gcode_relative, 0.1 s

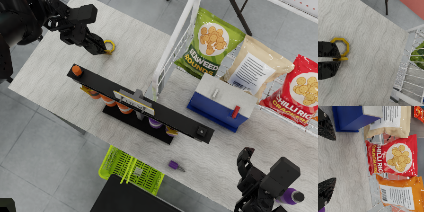R 416 -204 139, 69 -13 -71, -18 -98 0, 80. L 523 406 44, 16 -47 -87, -94 -35 1, 6. Camera 208 27 975, 23 12 -96, 46 -89 0

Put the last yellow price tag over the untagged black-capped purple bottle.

T1 G91 G1 X0.0 Y0.0 Z0.0 A0.0 B0.0 C0.0 S80.7
T2 G91 G1 X0.0 Y-0.5 Z0.5 A0.0 B0.0 C0.0 S0.0
